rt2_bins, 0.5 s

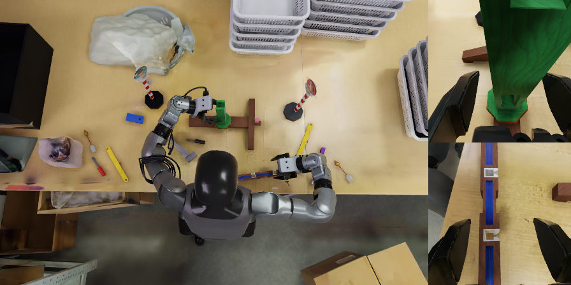R 150 -204 77, -13 71 -70, 98 21 3, 60. L 331 27 142, 5 -89 -45, -100 -5 0, 60. Camera -48 9 1340, 21 2 -98, 10 -100 0

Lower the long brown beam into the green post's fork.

0 123 122 128 127 129 130 68 128 128 128 128 128 128 65
